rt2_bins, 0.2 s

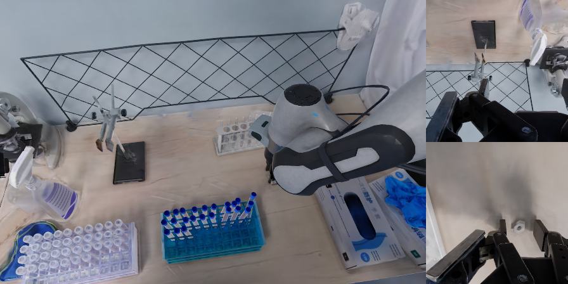R 466 -172 15, 0 -1 -100, -100 4 0, 38. L 351 357 402, 50 0 -86, 0 100 0, 88. Camera 135 48 735, 54 -7 -84, -13 -99 0

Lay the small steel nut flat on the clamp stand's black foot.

0 129 128 126 128 128 128 145 128 128 128 128 128 128 0
